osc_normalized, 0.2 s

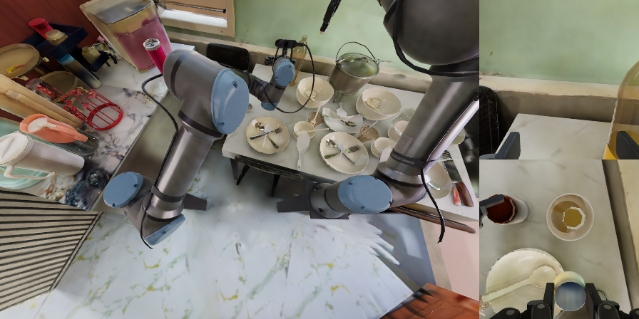R 738 -366 309, 0 0 -100, 87 -49 0, 31. L 709 -185 188, 93 -11 -35, -12 -99 0, 87. Camera -70 3 648, 38 2 -92, 2 -100 -1

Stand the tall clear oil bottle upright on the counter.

[0.000, 0.000, 0.000, 0.000, 0.000, 0.000, 0.60, 0.004, -0.066, 0.002, 0.007, -0.007, -0.021, -1.00]
